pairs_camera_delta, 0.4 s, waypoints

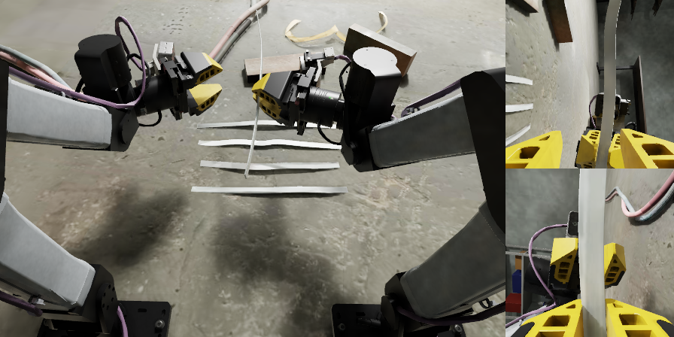R 12 -130 534, -92 -28 26, 12 44 89, 13. L -67 -160 560, 88 -33 34, 10 -57 -82, 40. Camera 564, -1 -57 -82

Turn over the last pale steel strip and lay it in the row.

R: position x=+16 y=+51 z=-9 rotation rx=+15.8 ry=+21.7 rz=-19.1 grip=-13 | L: position x=-116 y=+22 z=+0 rotation rx=+1.1 ry=-40.0 rz=+1.5 grip=+1
